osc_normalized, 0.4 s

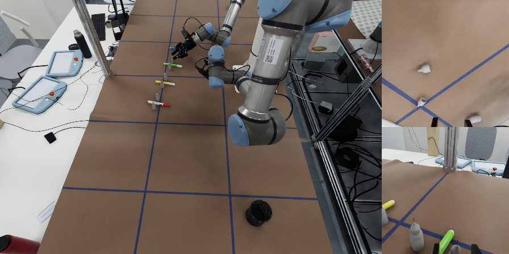R 545 -158 59, 81 29 -51, 34 -94 1, 47. L 278 51 117, -3 -58 -81, 79 -51 34, 40. Camera 383 1114 1006, 2 -57 -82, -100 -3 0

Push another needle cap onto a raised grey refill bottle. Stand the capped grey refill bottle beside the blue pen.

[-0.049, -0.048, 0.068, -0.021, 0.019, 0.044, -0.07, -0.069, -0.053, -0.082, 0.181, -0.020, -0.213, 0.09]
